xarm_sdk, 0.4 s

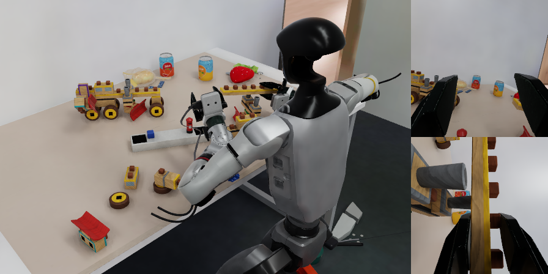R 345 -222 124, 92 39 9, -5 -11 99, 27. L 305 61 217, 85 -34 40, -43 -89 17, 58. Camera -525 738 754, 65 -54 -54, -64 -77 -1
right.set_servo_cartesian([345.4, -222.3, 124.3, 84.8, -4.8, 113.5])
right.set_gripper_position(273)
left.set_servo_cartesian([304.9, 60.7, 217.1, 23.4, -64.4, 132.8])
left.set_gripper_position(596)

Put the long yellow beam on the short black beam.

right.set_servo_cartesian([344.6, -225.5, 102.9, 84.6, -3.8, 113.2])
right.set_gripper_position(133)
left.set_servo_cartesian([304.8, 60.5, 217.4, 23.1, -64.3, 133.1])
left.set_gripper_position(603)
